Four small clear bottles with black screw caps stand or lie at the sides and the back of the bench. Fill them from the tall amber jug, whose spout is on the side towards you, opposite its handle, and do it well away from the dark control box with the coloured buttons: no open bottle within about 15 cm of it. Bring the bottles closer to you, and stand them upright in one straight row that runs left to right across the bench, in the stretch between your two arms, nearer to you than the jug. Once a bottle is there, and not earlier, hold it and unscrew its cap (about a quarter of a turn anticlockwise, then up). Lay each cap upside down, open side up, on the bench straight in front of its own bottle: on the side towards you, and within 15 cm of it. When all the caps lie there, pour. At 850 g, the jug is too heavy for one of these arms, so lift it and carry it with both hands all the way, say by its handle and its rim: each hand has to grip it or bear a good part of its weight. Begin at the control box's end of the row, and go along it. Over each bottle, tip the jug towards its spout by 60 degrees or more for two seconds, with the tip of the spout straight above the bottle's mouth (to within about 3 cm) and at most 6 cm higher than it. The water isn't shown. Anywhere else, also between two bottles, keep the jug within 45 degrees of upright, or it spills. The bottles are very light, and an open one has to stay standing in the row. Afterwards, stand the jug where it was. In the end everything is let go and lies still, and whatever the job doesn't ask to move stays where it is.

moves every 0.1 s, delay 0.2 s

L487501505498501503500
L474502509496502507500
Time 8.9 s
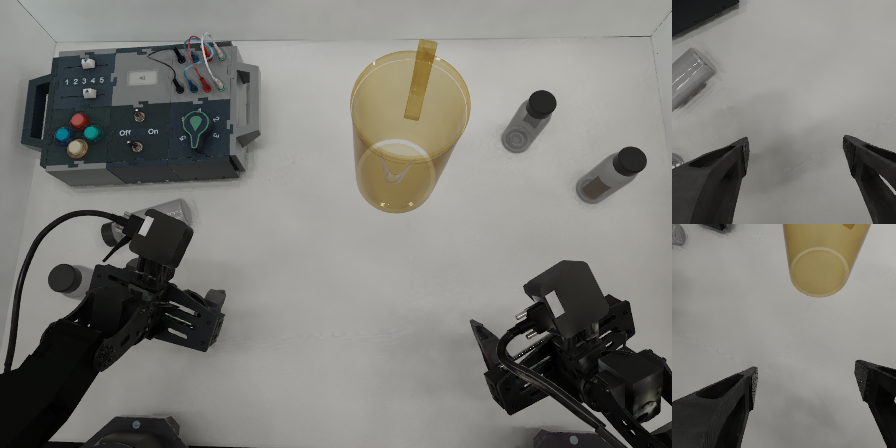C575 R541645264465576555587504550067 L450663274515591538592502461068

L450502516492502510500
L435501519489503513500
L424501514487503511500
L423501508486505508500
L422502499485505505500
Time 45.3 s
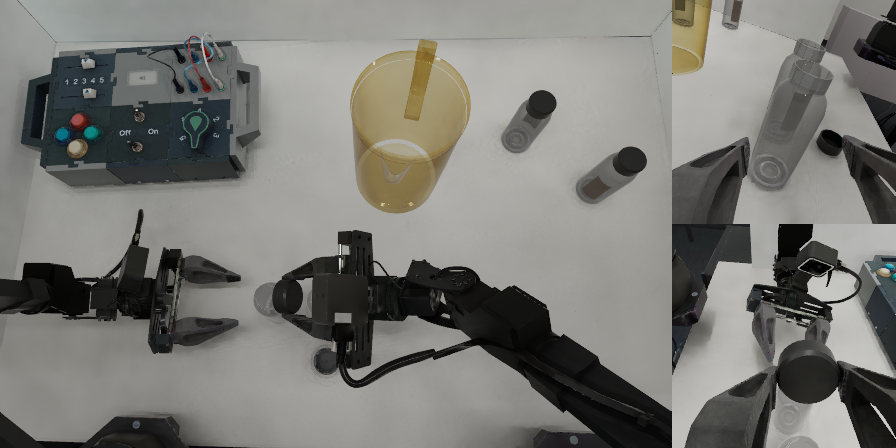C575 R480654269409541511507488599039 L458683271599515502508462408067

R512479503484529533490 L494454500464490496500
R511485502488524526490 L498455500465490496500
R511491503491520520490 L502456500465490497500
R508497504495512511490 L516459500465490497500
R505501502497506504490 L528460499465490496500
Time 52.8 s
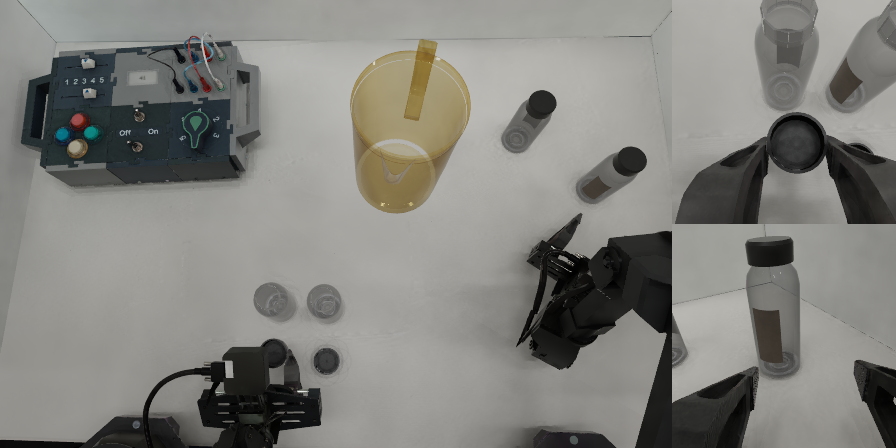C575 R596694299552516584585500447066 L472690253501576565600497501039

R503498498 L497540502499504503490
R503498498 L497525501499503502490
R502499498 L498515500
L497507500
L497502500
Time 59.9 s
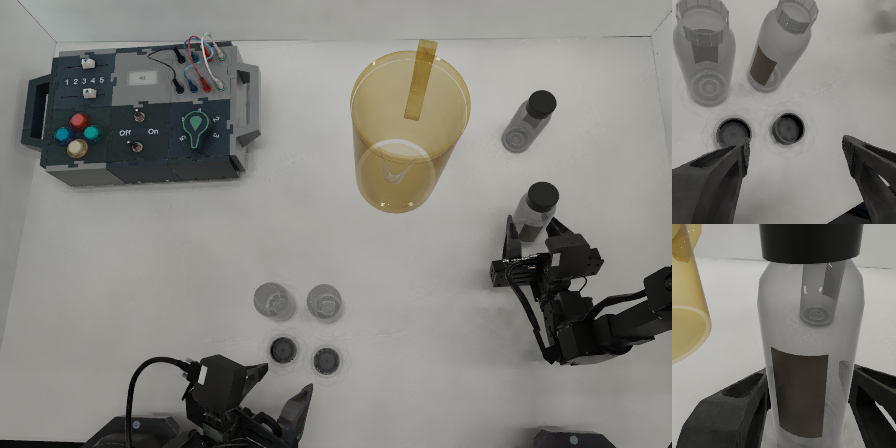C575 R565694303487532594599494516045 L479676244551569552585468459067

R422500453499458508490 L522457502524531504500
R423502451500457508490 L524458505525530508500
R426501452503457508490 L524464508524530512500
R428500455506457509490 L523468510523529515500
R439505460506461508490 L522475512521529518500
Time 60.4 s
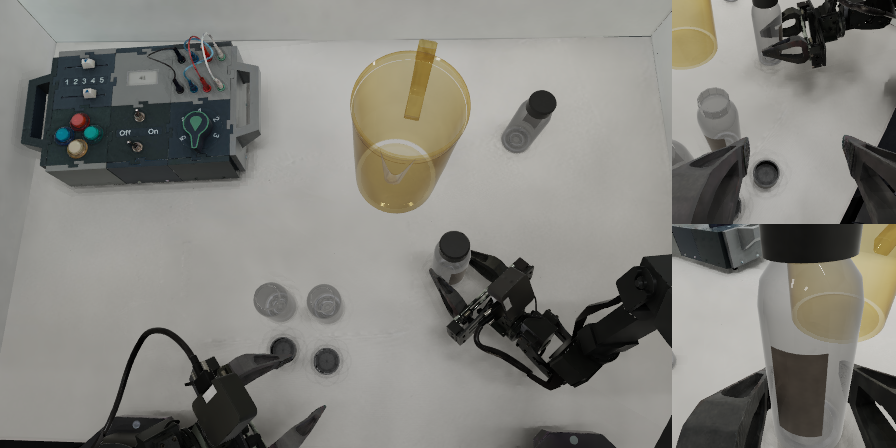C575 R532693285433529568571502570045 L487659243573555541554491416067

R449509465506466508490 L521479514520529520500
R469516476504479505490 L520485516518530521500
R483520485502488503490 L519487518516530522500
R493517491500495502490 L518492520514530522500
R496511494 L518494520513530521500
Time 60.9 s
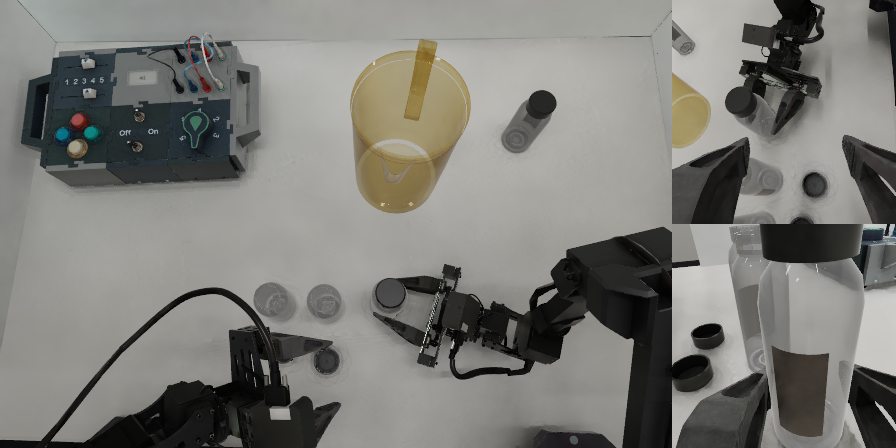C575 R510697273407517531531498595045 L495653246570567525506529404067

R497505495 L517498522512531521500
R498505495 L517500523511531521500
R498505494 L517503525509531522500
R498505495 L517505525508532522500
R498505494 L518508525507532522500
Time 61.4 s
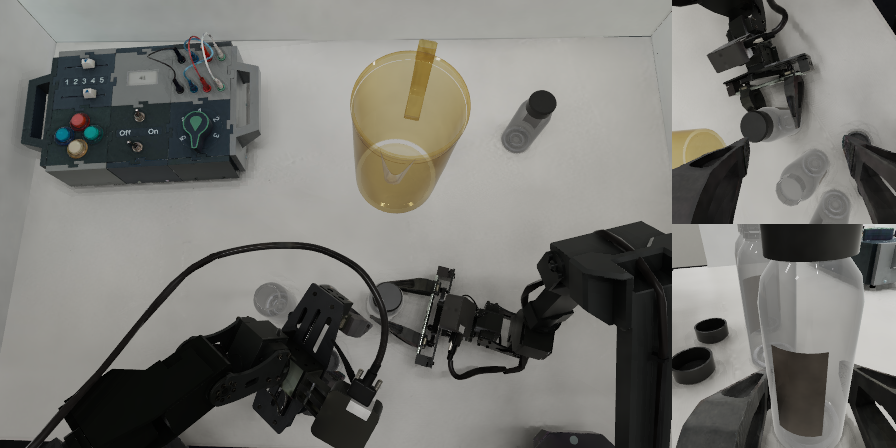C575 R509700273405514529529498596045 L501655254550586509449537422067

R498505494 L518511525506532521500
R498505494 L518514526506532522500
R498505494 L518516527505532522500
R498505494 L516513523503526519500
R498504494 L513508520503520514500
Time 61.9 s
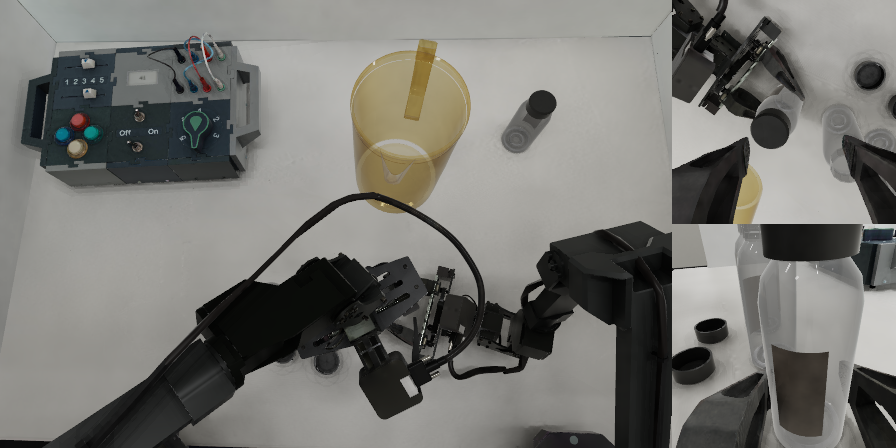C575 R509700273405514529529498596045 L506664264517599500409516462067

R499505495 L509500513502511507500
R499505495 L507495507501505501500
R498505494 L506491504
R498505494 L506490504
R499505495 L506490503
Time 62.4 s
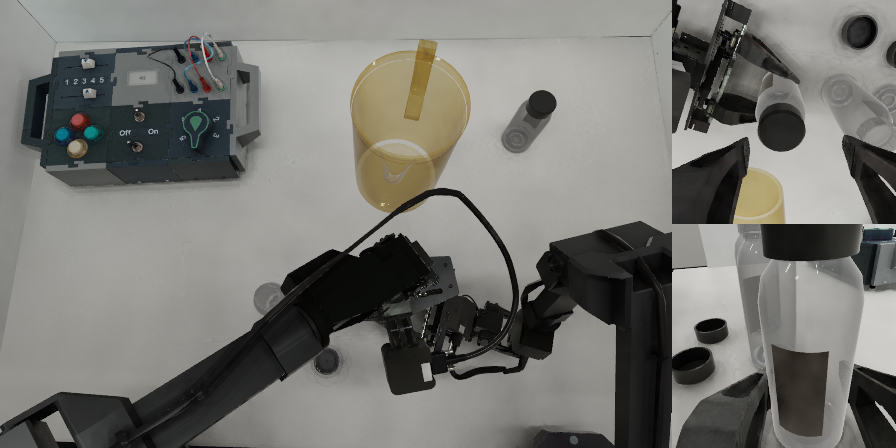C575 R509700273405514529529498596045 L509669269499600500401499483067

R499504495 L505490504
R498505494 L504493503
R498505494 L503494502
R499504495 L501496501
R499505495 L501497500
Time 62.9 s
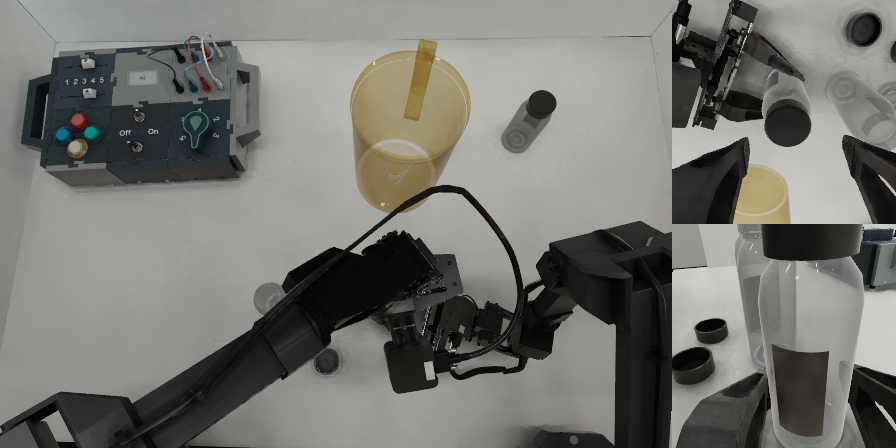C575 R509700273405514529529498596045 L510668270500600500401500484067

R499504495 L500497500
R499504495 L500497500
R498504495 L500498500
R499504495
R499505494
R499504495
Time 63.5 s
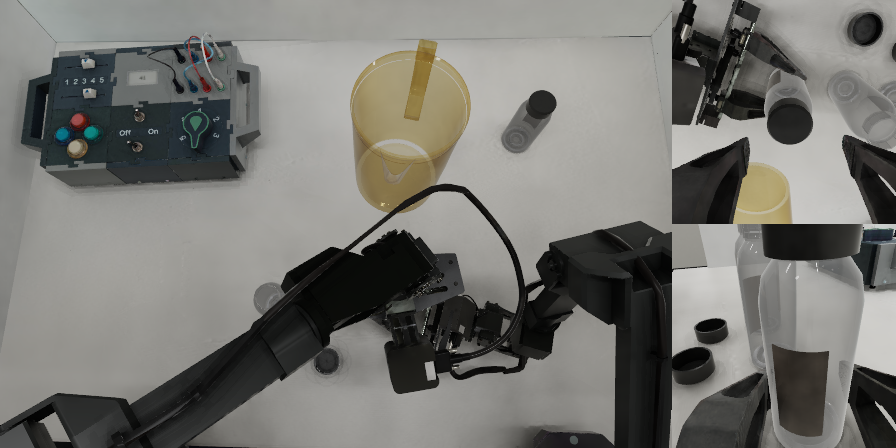C575 R509700273405514529529498596045 L511667270501600500401501484067

R499505495
R499504495
R499504495 L501508502
R499505495 L502517503
R499505495 L502528503
R499504495 L499539501
R499504495 L497534499499499503500
R499505495 L495525499499499503500
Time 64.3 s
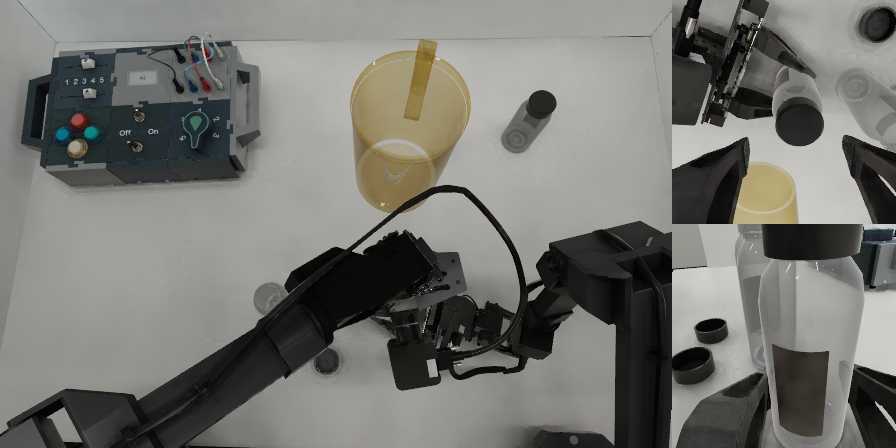C575 R509700273405514529529498596045 L512671271503600502401503485067

R498504495 L495517498499500503500
R499504495 L495513497498499502500
R499504495 L496511497498499502500
R499504495 L496510497498499502500
R499504495 L495510497498500503500
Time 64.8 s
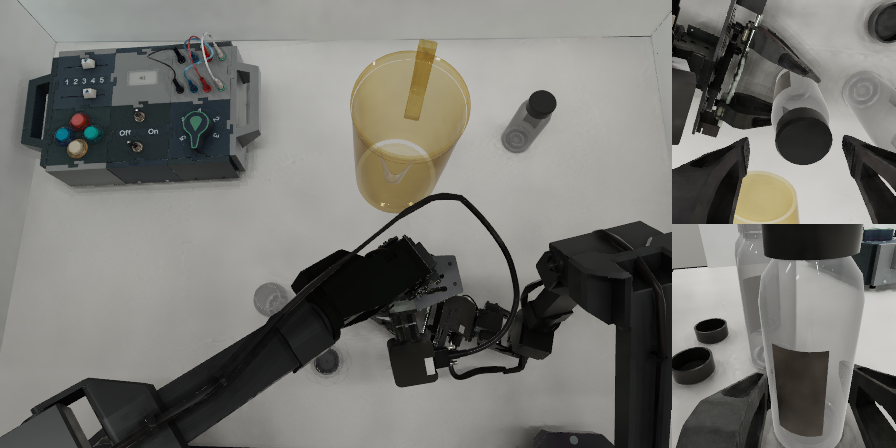C575 R509700273405514529529498596045 L512676271503600502401503485067

R499505495 L495510497498500503500
R499504495 L497507498499500502461
R499505495 L498504499500499501461
R499505495 L498503500500500501475
R498505495 L500502500500500500490
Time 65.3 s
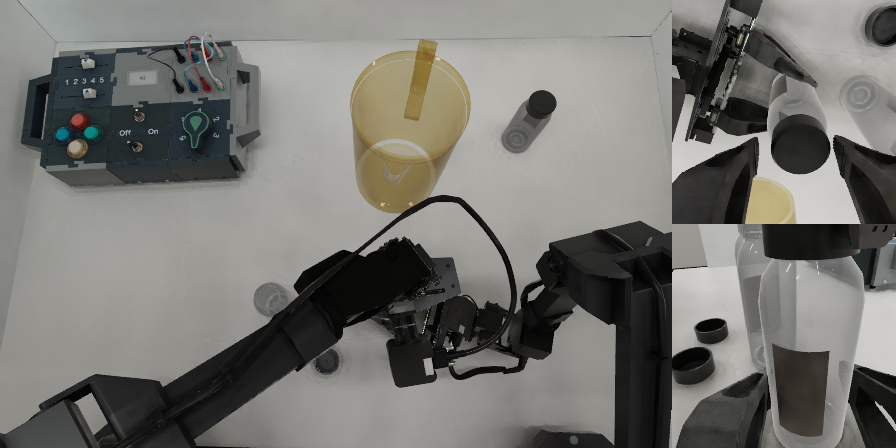C575 R509700273405514529529498596045 L512678271501600501401501485046

R499505494 L500502500500500500490
R498504494 L500502500500500500490
R498504494
R498504494
R498504494
R498504494
R498504494 L500501500500486500490
R498505494 L500501500500472500490
R498504494 L500501500500455500490
R499504495 L500501500500445500490
R499505495 L500501500500440500490
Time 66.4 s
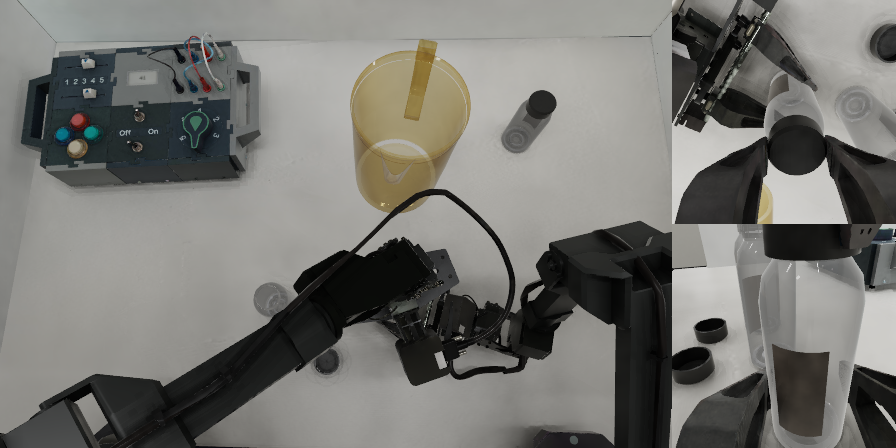C575 R509700273405514529529498596045 L511678271501600501408501461039

R498504494 L500501500500440500490
R498504494 L501501500500440500490
R499505494 L500501500500440500490
R499504495 L501499500500440500490
R499504494 L501498501500440500490
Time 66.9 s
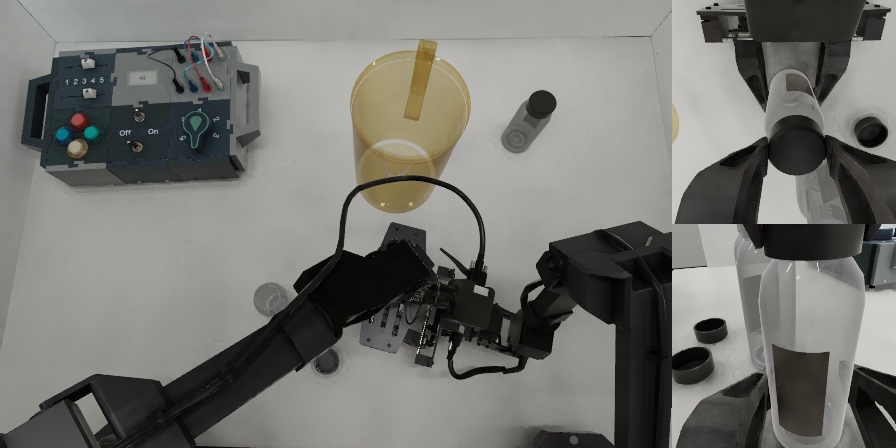C575 R509700273405514529529498596045 L512678271500600502481502402039

R499504495 L501496500500453500490
R498504495 L501495500500467500490
R498504495 L500492501500483500490
R498504494 L501487501500494500490
R499504494 L501479501503499497490
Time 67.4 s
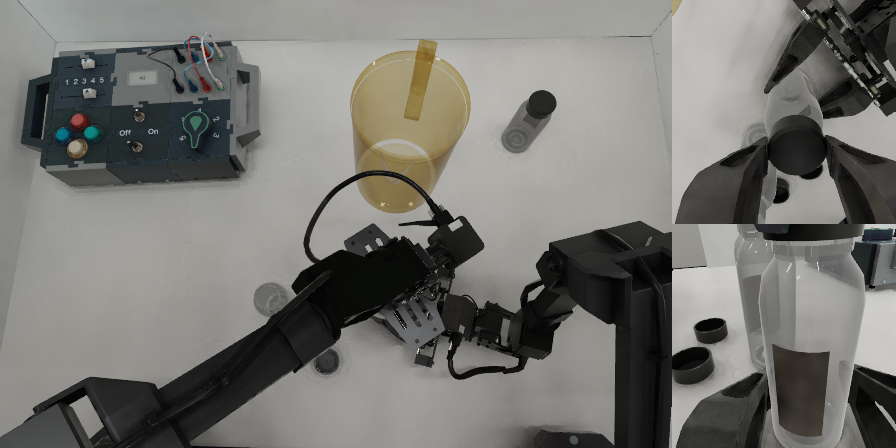C575 R509700273405514529529498596045 L512677271499600502553502415039

R500504496 L502472502507501495490
R500504496498499499523 L501469503517503488490
R500504496498499499523 L500472502525504483490
R500502497499500499516 L501473500530508475490
R499500498 L501475499531510471490
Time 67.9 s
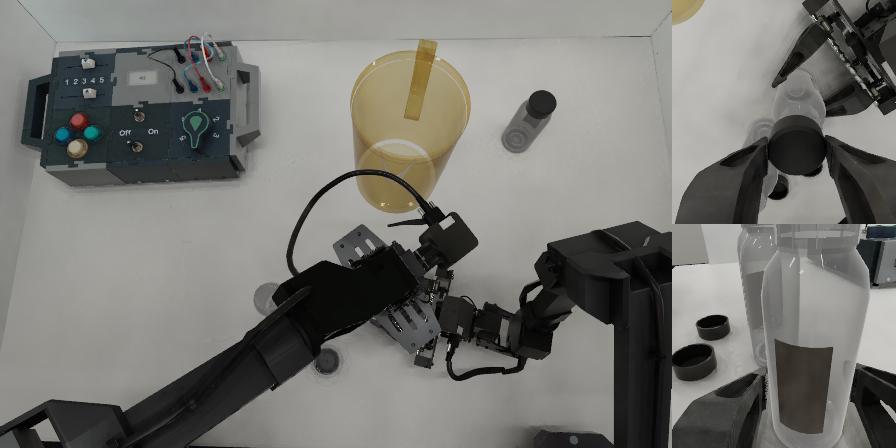C575 R509701272405515528528498596058 L510671271506599512556506417039

R507497496 L500475499528511468490
R514494494 L500476497525512467490
R526488494498501501500 L499477496521512467490
R534481495496502502500 L497477497517511467490
R531473495490504505500 L497478497511511467490
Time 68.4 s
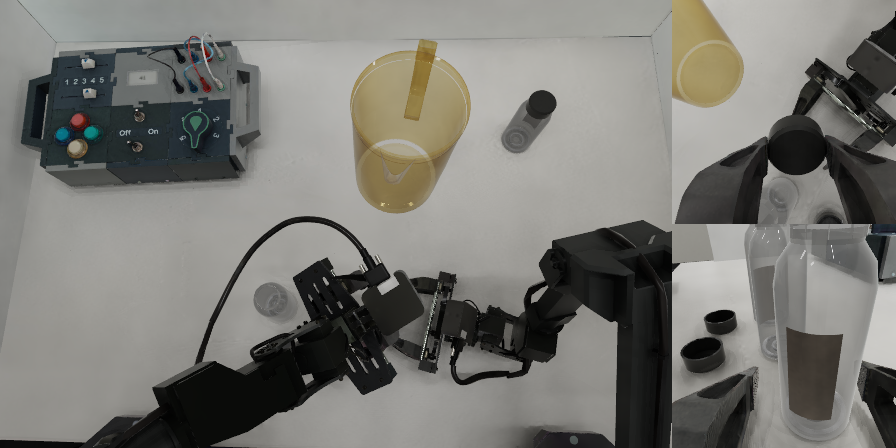C575 R511701270405516527527499596066 L510662269550575543550516415039

R526467494483506507500 L497478495507512468490
R516460494474507511500 L497480493503513469490
R511456496469509513500 L496480492499513469490
R508453498466511514500 L496483492493514469490
R508452499465512515500 L495484491489516469490
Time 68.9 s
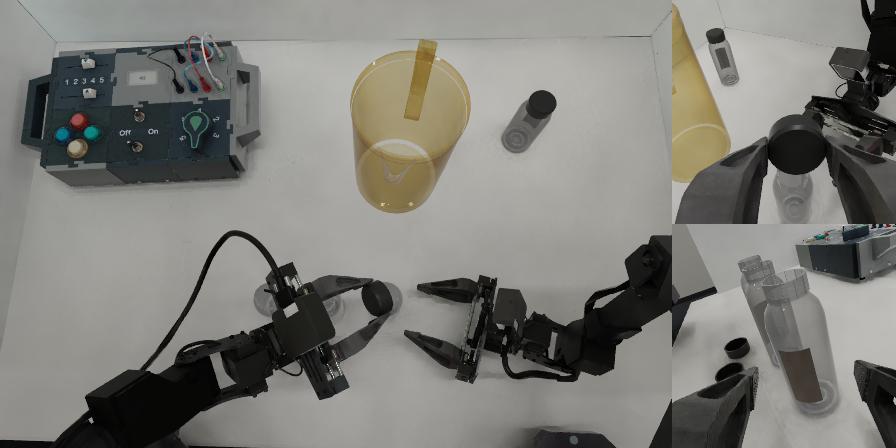C575 R522689268406514531534528590066 L508653267585535539541503409039

R508453499465512515500 L495486493489514473490
R508454500465512514500 L495488494490512478490
R504458499467511512500 L498493496494508488490
R501461499468511511500 L499495500498504494490
R491464496468511512500 L501497502
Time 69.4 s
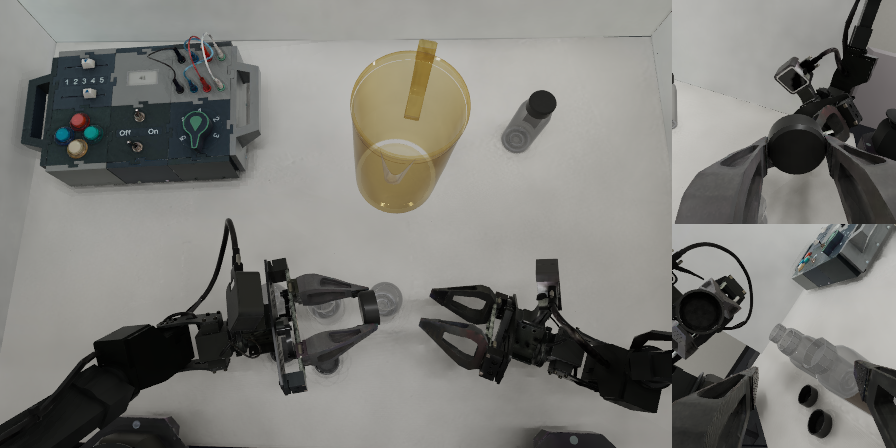C575 R525668267408511539531579552066 L505648264598503518518475405039

R483465493468511512500 L501498503
R474467490469511513500 L500498504
R471469490469511514500 L500498504
R474475491475509512500 L500498503
R479481494480508509500
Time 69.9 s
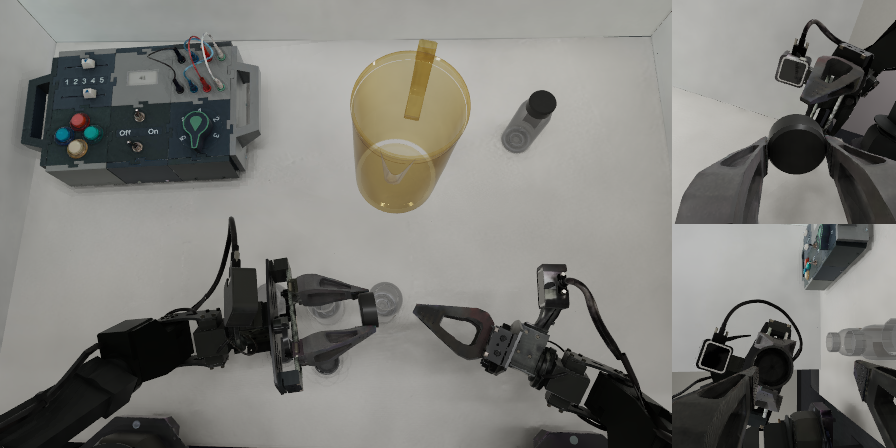C575 R518651263412514546515599498066 L505647263599501515515473405039

R489490499489505505500
R495494503496503502500
R499495507
R499495506
R498496505
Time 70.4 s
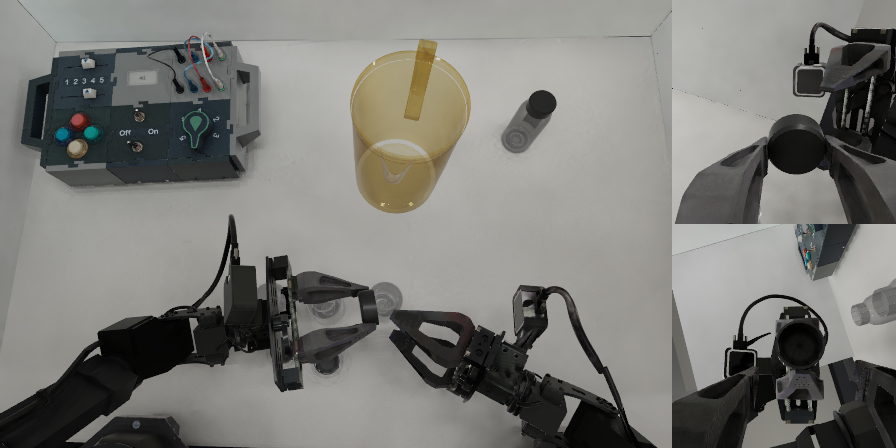C575 R511646259414517549504597474066 L505647264599500515515474405039

R498496505
R498496504
R499498503
hold
hold
